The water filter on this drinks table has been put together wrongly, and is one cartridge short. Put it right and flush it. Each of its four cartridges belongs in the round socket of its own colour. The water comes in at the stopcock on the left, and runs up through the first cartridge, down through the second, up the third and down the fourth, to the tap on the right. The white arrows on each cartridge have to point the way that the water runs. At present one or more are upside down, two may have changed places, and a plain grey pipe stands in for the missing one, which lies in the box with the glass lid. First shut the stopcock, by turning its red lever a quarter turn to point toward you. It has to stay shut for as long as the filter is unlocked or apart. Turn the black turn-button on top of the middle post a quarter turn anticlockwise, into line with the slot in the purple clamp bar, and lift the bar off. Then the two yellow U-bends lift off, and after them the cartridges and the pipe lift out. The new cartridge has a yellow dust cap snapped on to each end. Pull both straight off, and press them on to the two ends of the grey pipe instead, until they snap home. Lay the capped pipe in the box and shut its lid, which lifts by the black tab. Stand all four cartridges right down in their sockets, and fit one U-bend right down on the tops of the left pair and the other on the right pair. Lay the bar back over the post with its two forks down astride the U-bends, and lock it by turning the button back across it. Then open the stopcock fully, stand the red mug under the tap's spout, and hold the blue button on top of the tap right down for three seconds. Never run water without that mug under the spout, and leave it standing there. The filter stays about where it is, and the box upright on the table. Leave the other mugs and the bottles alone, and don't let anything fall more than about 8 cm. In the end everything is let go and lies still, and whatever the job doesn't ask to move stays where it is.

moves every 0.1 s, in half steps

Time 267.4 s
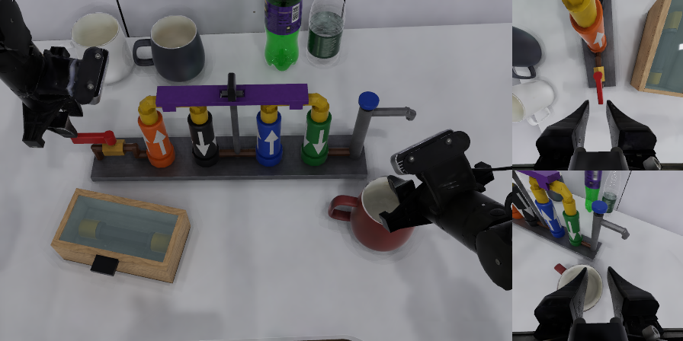C558 R549651343477564573589485542032 L432652366509599511490512401027

R517500503510502496500
R517502503510502496500
R513500504508502497500
R509498506507502499500
R504498507
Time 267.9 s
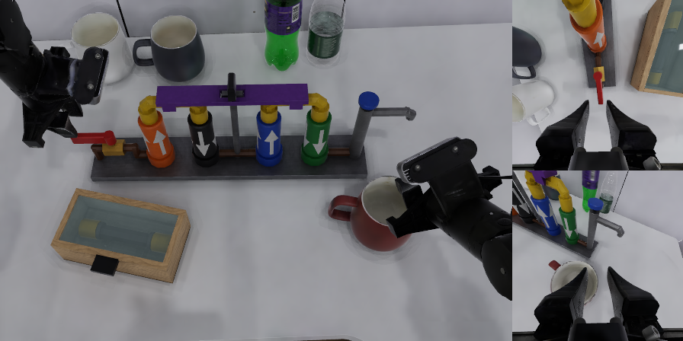C558 R551652342478562575589481541032 L432653366509599511490512401027

R503498506
R501500507
R501500507
R501500504
hold
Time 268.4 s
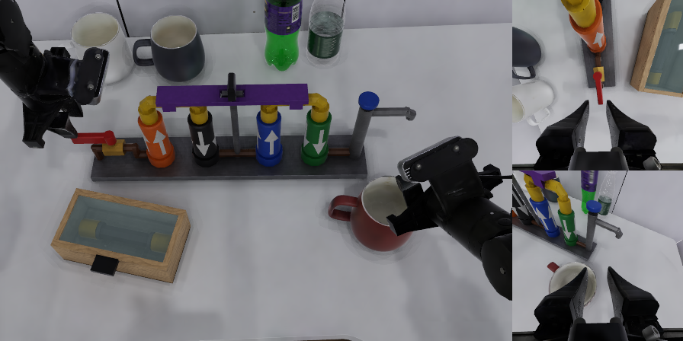C558 R551651343479561577589481540032 L432653366509599511490512401027

hold
hold
hold
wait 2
R501516499499504501500
R503532497499508501500
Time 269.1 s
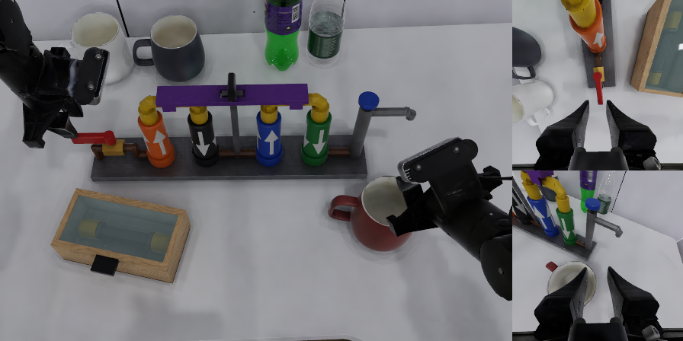C558 R552653343480561577590481539032 L432653366509599511490512401027

R503538497500506500500
R501538499
R497532500
R496530501
R497526494
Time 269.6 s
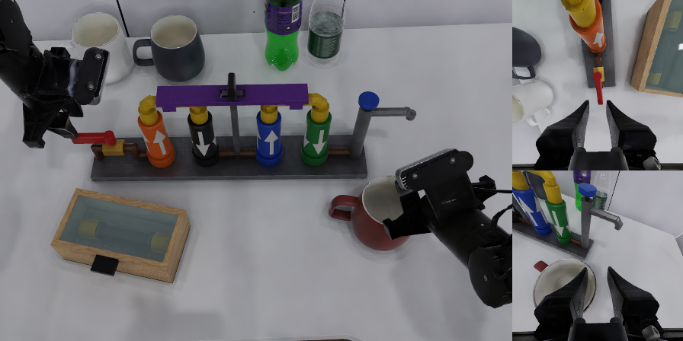C558 R553657345482557580592480534032 L432653366509599511490512401027

R499526487494498500500
R499528484489498497500
R497528483489496497500
R497530483487496496500
R499530482487496496500
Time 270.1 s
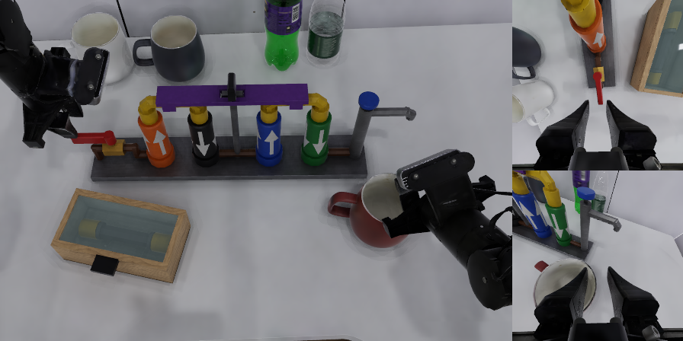C558 R553657345482556581592481534032 L432653366509599511490512401027

R497528483487496496468
R497530483487496496468
R499526484487496496483
R500524486489498497489
R499524484489498497489
R499524484489498497489
R499512484489498497490
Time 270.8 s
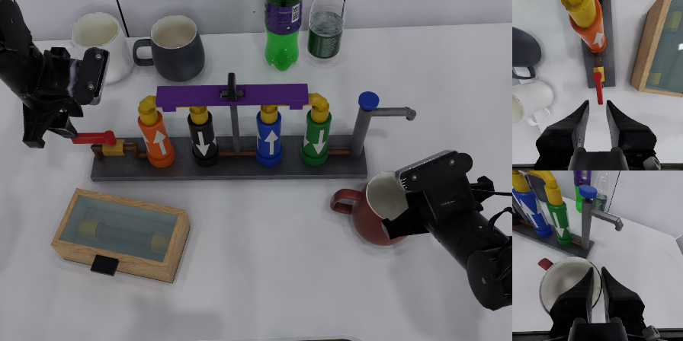C558 R552658345482556581592481534012 L432653366509599511490512401027

R500500486489498497490
R500490486492498497490
R499480490493498499490
R499470493494500500492
R497460497497500500493
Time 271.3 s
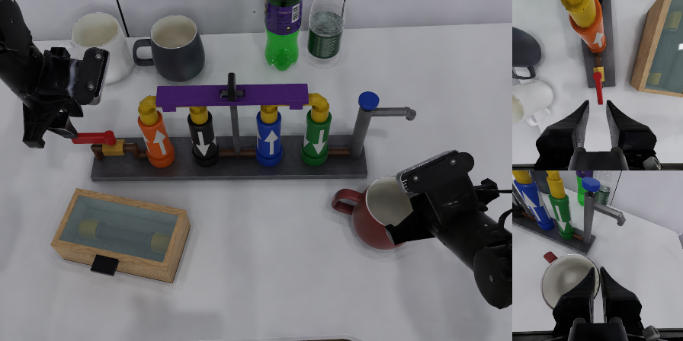C558 R553658341482563575591481537008 L432653366509599511490512401028

R497460506503500503493
R494460514510500504493
R492456523513502507493
R490456524516502507493
R492456525516502507493
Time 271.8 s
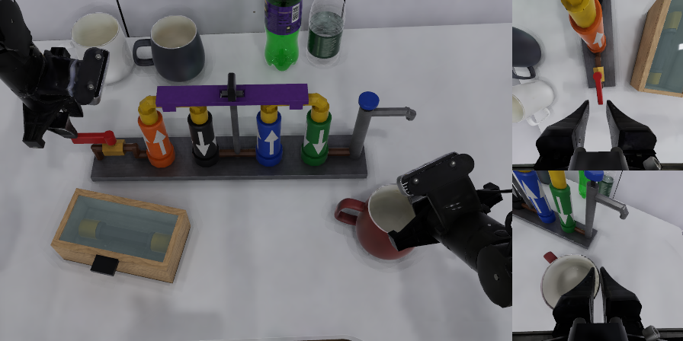C558 R553658339483567572590481539008 L432653366509599511490512401028

R492456525516502507493
R492462523514502506493
R494474514510502504493
R497486508506502503493
R500494503
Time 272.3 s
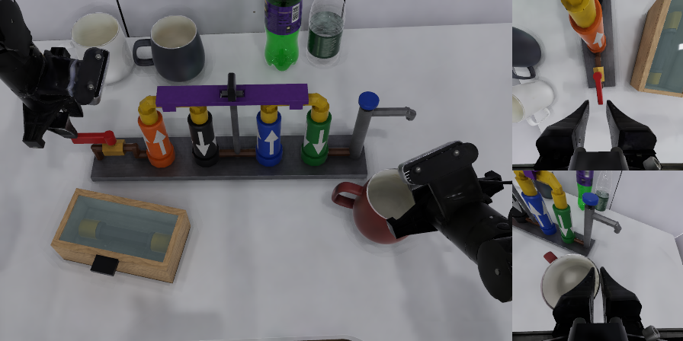C558 R552653342482562577591481537008 L432653366509599511490512401028

hold
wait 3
R524506518500508500493
R548510537500518500493
R544510532500516500493
R550516535500518500493
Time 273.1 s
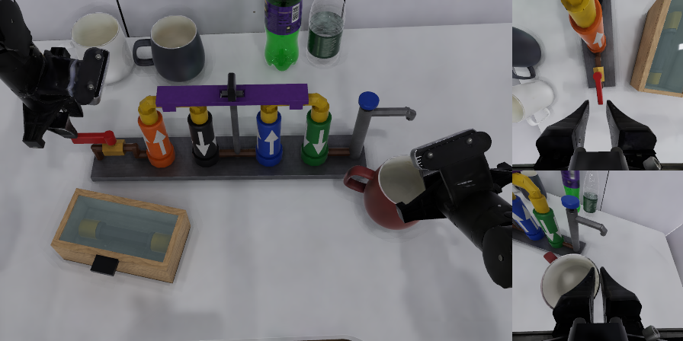C558 R558653347488560579594480529008 L432653366509599511490512401028

R558522538497520500493
R565524542497522500493
R569522546499524501493
R571522548499524501493
R551520534499516501493
